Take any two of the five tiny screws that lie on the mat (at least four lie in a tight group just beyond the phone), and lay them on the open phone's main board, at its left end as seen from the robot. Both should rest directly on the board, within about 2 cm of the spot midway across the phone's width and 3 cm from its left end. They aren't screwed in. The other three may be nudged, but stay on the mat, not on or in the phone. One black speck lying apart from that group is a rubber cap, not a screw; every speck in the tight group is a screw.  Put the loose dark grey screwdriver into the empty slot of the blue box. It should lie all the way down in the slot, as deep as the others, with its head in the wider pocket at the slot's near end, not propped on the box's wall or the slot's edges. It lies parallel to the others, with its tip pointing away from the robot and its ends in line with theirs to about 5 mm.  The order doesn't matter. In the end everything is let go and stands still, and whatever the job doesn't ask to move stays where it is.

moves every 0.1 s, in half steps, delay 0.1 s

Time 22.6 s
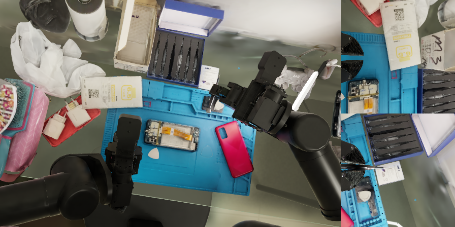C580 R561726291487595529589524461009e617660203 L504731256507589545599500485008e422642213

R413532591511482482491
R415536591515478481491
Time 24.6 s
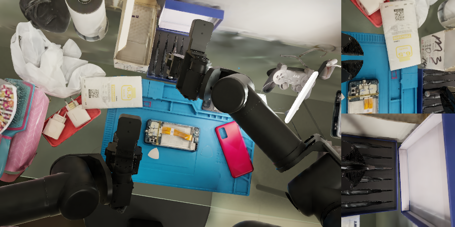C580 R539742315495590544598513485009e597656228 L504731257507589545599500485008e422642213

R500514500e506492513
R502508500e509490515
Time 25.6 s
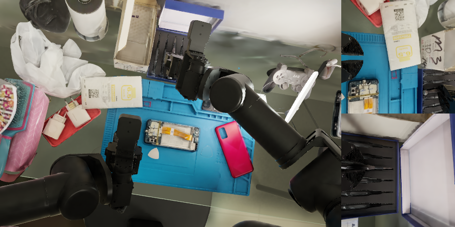C580 R539744314494590544598513486016e597655230 L504731257507589545599500485008e422642213

hold
hold
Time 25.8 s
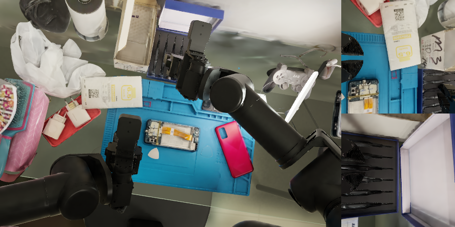C580 R539744314494590544598513486016e598655230 L504731257507589545599500485008e422642213

hold
R500486498
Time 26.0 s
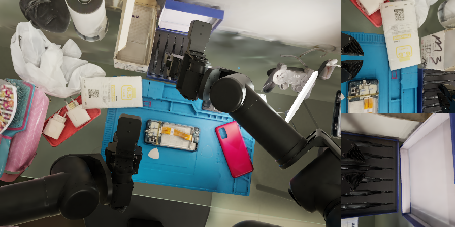C580 R539744314494590544598513486016e598655230 L504731257507589545599500485008e422642213

R499472496
R497448484500500500512
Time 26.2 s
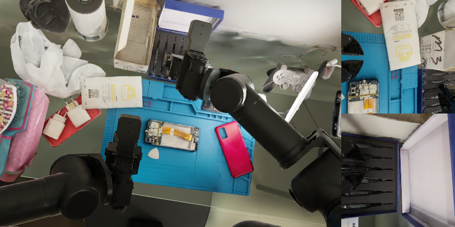C580 R538741314494590544598513486016e599655229 L504731257507589545599500485008e422642213

R497432470500500500512
R493446471500500502521
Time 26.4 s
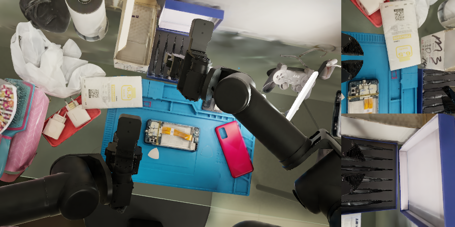C580 R538734311495590543598513486025e601656228 L504731257507589545599500485008e422642213

R494466477500500502515
R499486484500500500510e516498499
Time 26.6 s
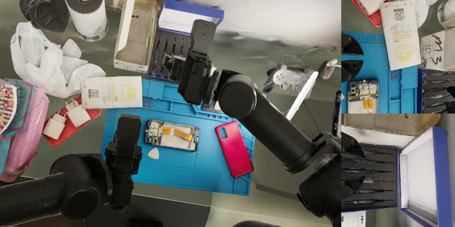C580 R538731309494590544598513486036e604656227 L504731257507589545599500485008e422642213

R499496494e511496504
hold
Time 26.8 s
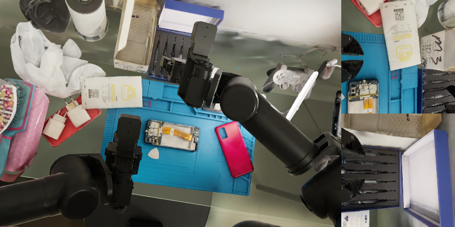C580 R537730308494590544598514486039e604656226 L504731257507589545599500485008e422642213

hold
hold
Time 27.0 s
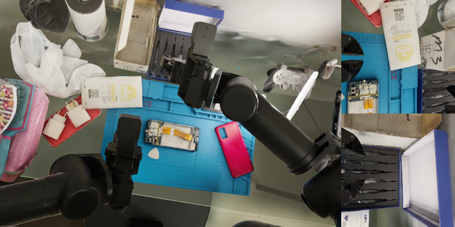C580 R537730308494590544598513486039e605656227 L504731257507589545599500485008e422642213

hold
hold
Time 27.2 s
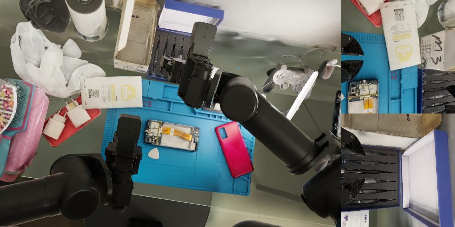C580 R537730308494590544598513486039e605656227 L504731257507589545599500485008e422642213

hold
hold
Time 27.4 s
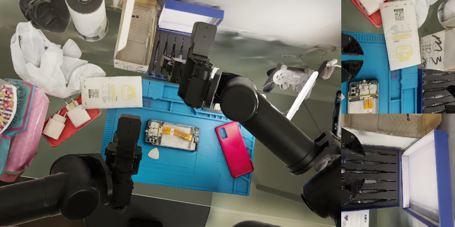C580 R537730308494590544598513486039e605656227 L504731257507589545599500485008e422642213

hold
hold
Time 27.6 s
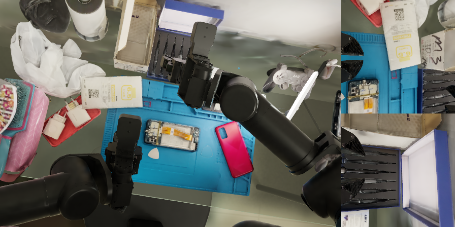C580 R537730308494590544598513486039e605656227 L504731257507589545599500485008e422642213

hold
hold
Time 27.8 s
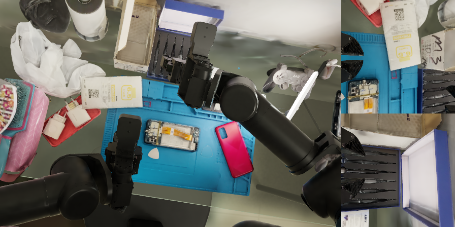C580 R537730308494590544598513486039e605656227 L504731257507589545599500485008e422642213

hold
hold
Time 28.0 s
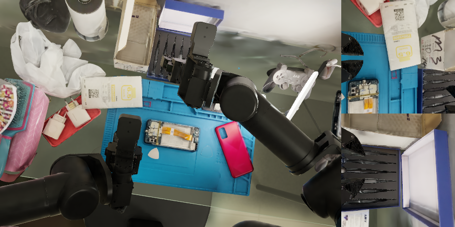C580 R537730308494590544598513486039e605656227 L504731257507589545599500485008e422642213

done
